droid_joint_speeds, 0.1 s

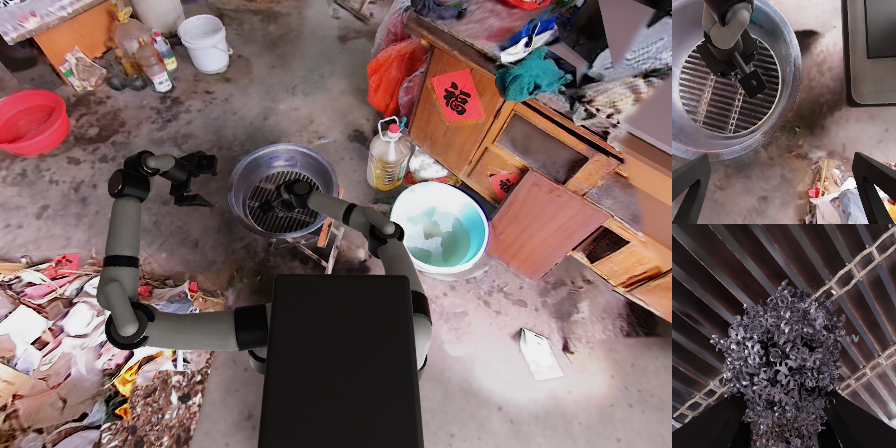R joints -73 -9 -71 -60 -12 26 -69, 515 175 369, 17 11 -98, 80 56 20, 34. L joints -75 92 -41 -97 40 2 -99, 369 342 675, 11 -51 -85, -99 -1 -12, 89. Camera -190 6 1505, 49 1 -87, 3 -100 1

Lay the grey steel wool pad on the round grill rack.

[0.05, -0.03, -0.02, 0.04, -0.02, 0.00, 0.03, 0.67, 0.00, 0.00, 0.00, 0.00, 0.00, 0.00, 0.00, 0.00]
